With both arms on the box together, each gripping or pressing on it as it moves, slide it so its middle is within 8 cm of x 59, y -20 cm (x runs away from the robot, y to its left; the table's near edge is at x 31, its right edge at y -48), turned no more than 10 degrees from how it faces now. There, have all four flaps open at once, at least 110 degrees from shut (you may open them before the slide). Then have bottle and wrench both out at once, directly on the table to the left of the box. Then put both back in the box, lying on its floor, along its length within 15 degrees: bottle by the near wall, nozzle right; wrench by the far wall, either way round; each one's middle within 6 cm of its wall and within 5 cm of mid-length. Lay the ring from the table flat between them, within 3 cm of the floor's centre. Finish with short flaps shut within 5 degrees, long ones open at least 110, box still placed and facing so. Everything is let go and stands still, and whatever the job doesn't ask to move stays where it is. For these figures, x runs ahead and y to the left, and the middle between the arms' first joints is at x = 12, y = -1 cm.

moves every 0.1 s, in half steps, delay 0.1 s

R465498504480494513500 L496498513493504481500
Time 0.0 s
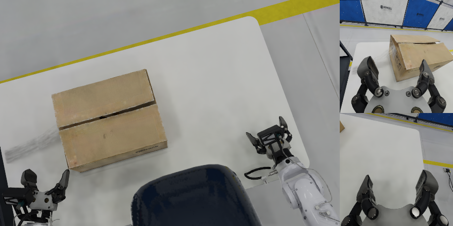C577 R577808312467537587590485541109e622749191 L417774274506510599597476497109e445752141

R431494509458488527500 L491496529489508461500
R415476520455484531500 L487488536487510459500
R417476521457484531500 L487492536485510458500
R416476523457486531500 L489492536486512456500
R418482522455486531500 L489494536486512456500
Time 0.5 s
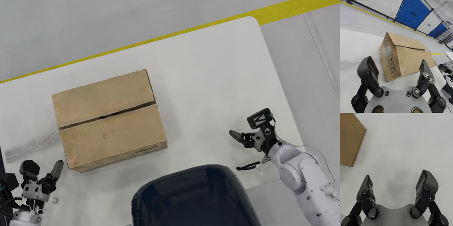C577 R559808312447556563584524549109e620753201 L416772281518516597583444494109e437753148

R417480521455486531500 L487496536483510457500
R417482521453486530500 L487496536483510457500
R412482522453486532500 L487494536486510456500
R414482522455486532500 L487496536486510456500
R414482522455486532500 L487496536484510456500
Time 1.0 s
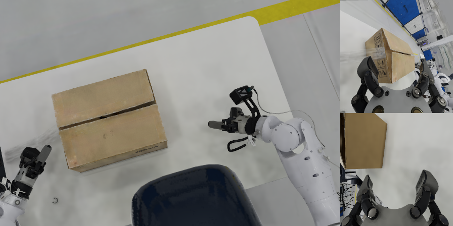C577 R538805314424559528565566539109e611759223 L414770290535518592553415496109e427752162

R412484522453486532500 L487496536484510456500
R411484519450486533500 L487496536484510456500
R411482519450486533500 L487496538485510454500
R414486514463490525500 L496504541488508463500
R416488508474492517500e445470567 L506514543490506472500
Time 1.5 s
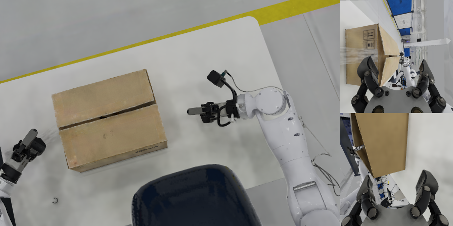C577 R517802318408540496539591511109e594757246 L411769299550513586515401506109e422752179

R428494497487494509500e466480538 L517524541494504484500
R441502495 L522526538498500493500
R466500494 L517518520
R487500496 L507506506
hold
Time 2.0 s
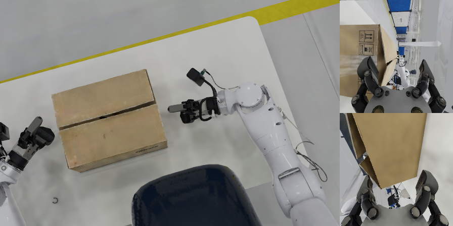C577 R504801317407534490534594504109e585754254 L415773307553511584505401509109e423752190

hold
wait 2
R478498498 L513498519
R457496496 L525496537
R442492491 L532494545
R444492492 L531494543
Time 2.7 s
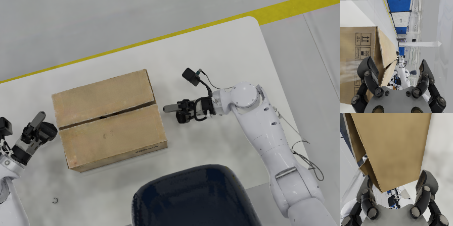C577 R499801317407535491534594504109e584754254 L417772311552511584505401509109e424752192

R467474486 L522482525
R489456480 L512472510
R505446470 L502454513499500502500
R511446462e551518463 L501444519497498503500
R515446444e559518457 L497438537494496507500
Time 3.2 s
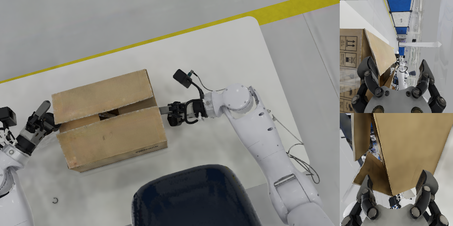C577 R493791312407534490534594503109e585756249 L421766317552512584505401511109e425751196

R519452430 L494444548491494508500
R522468419502494501500 L492456556494492507500
R526482414499490502500 L491468558494492507500
R528500412498488499500 L490486560491492503500
R528510414500488500500 L488492561491490503500
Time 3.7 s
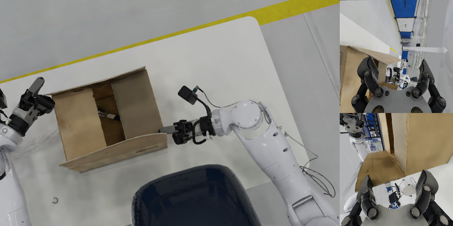C577 R498782295407534486533594506109e597760237 L418756330545521587510402519109e423746205

R523536423500490500500e546498464 L485512564491486503500
R520556433498492499500e540496470 L483526570491482503500
R520574439499492498500 L485536564491482503500
R519578443499492498500 L487536559491484502500
R512550466497496497500 L492524533494490500500
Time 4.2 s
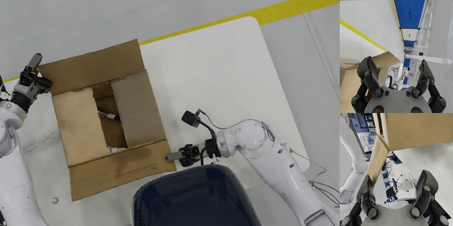C577 R502793278408533479532594509109e605761229 L414760346532529590510404528109e426740217

R506518487 L499508510
hold
hold
hold
R537500522500504500500 L482492457498506501500
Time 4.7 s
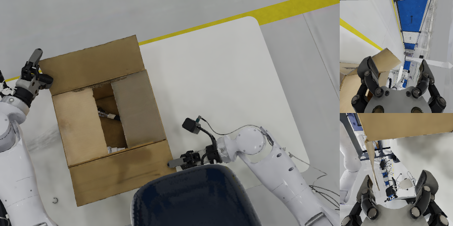C577 R503797275409534478533594509109e606761227 L413762349529531590509405530109e427739219

R573498543500508500500 L461482415495512503500
R569510556501516498500 L455490386494512505500
R540518554501520496500 L476500378494512505500
R514516536499516498500e508496502 L498524374493512504500
R506512523499510498500e505496504 L510530376494512505500
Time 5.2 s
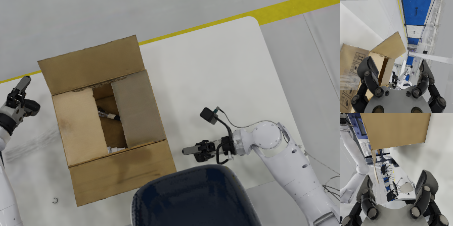C577 R514798286407534488534594505109e610759227 L407761325537536585515407533109e419743202

R500510513499506498500 L516536375494512505500
R498508512500506500500 L514536377493510502500
R496514526501514498500 L513540381493510502500
R494520542501522498500 L512544384495510503500
R485526552499530498500 L510564409497508503500
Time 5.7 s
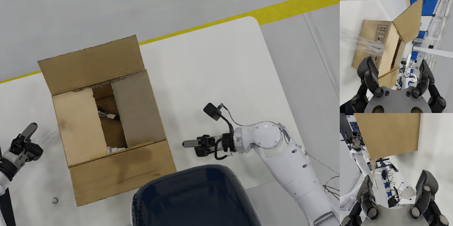C577 R515801292407536498536593502109e609759227 L410771295544542579520409537109e418748177

R479528556497536495500 L512582433497506503500
R480520540499528498500 L514606460
R482512524500518500500 L511622478
R482512524499518498500 L514622488
R479514527499520498500 L513610491
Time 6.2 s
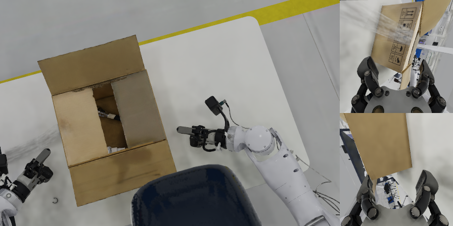C577 R511807303410539520538592492109e604762224 L413795283546544577524410537109e423751168

R460510522500516500500 L522576504
R444512514498512499500 L534552512
R451504502 L530520513
R468498497 L521508506
R482500497 L513500504
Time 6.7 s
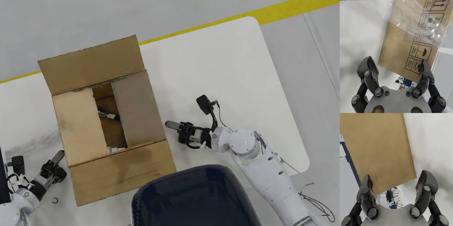C577 R502809307413541529538591487109e596764224 L419809284546544577523410537109e427755172

R483500495 L518502503
R487500494 L515502500
R488498492 L515502498
R488498492 L515502498
R488498492 L515502498
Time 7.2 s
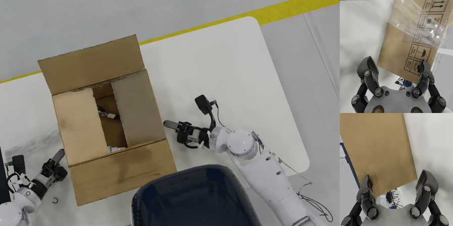C577 R501809307414541530539591487110e596764223 L419809285545544578523410538109e428756172

R488498492 L515502498
R488498492 L515502498
R488498492 L515502498
R488498492 L515502498
R503498490 L530502498
R516498488 L547502497
R544498486 L573502495499506498500
R560498482 L587502495499506498500
R568498483 L597500496501506496500
R568498483 L598500494501506496500
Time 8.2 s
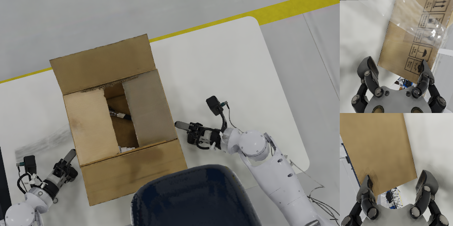C577 R512810306414541530539591487110e602763221 L429809284545545577523411539109e432757168

R568498483499500502500 L598498492501506498500
R570498483 L598498492501506498500
R570498483 L598498494501508496500
R568498483 L598498494501508496500
R568498483 L598496494501506496500
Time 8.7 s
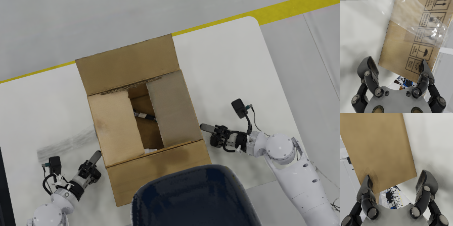C577 R531810304414541531538591486109e612759215 L449810283546545577524411538108e440760162

R568498483500498500500 L598496492501506496500
R569500485 L598496492501506496500
R568500483500500500500 L598496492501506496500
R570500483 L598496492501506496500
R568500483 L598496492501506496500
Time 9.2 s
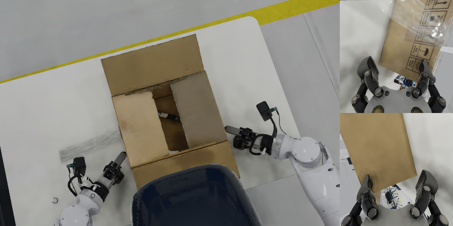C577 R550809303415541533538591486109e621755212 L467810283546545576525411538108e447762159

R569500485 L600494492499506496500
R569500485 L601494490499506496500
R570502483e516488488 L599494490501506496500
R568502483499500502500e514488489 L599494490501506496500
R552502486 L584494492501506496500
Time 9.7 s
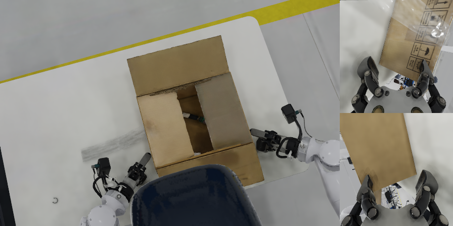C577 R569809301415541533538591486109e627751209 L486810282547545576525411538108e455763157

R538504486 L569494491499506496500
R514502489 L546494493499506496500
R500502492 L531492495501506496500
R492500491 L523494494501504496500
R490500491 L523494494501504496500
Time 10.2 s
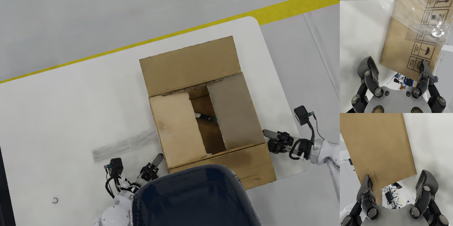C577 R577809300415540535538591486109e629748209 L494810281548546575526411538108e458763157

R490500491 L523494494501504496500
R490500491 L522494496501504496500
R490500491 L522494496501504496500
R490500491 L522494496501504496500
R512484514500494500500 L479486485501504496500
R535466536500492500500 L438478477501504496500
R529426550501490498500 L408466481502502501500
R509398547499486496500 L412454486502504501500
R485376535504482495500 L438436492502508499500
R477370529504480495500 L453426496502510499500
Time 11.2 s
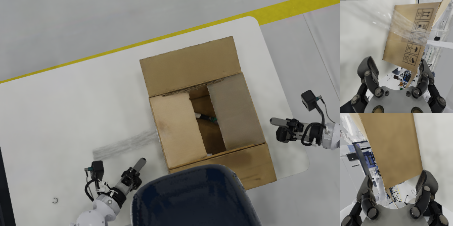C577 R580794307413542526540591487109e634744218 L480802277553543573525410536108e450761154

R460374523502478494500e537448551 L462416501504510499500
R449378524502478494500e534446560 L460414503504510499500
R415424512504478495500 L462416501504510499500
R384464503502480499500 L460418503504510499500
R366494495500482500500 L462418501504510499500
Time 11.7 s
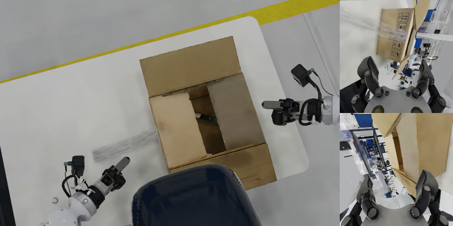C577 R566769312412545511545589494109e638736230 L470782276560541568526409531108e440758155

R363500497502482501500 L460416501504510499500
R359502496503482503500e446528561 L462416501504510499500
R359502496503482503500 L460418501504510499500
R417500498501490502500 L475450501504506501500
R468494501 L489482503
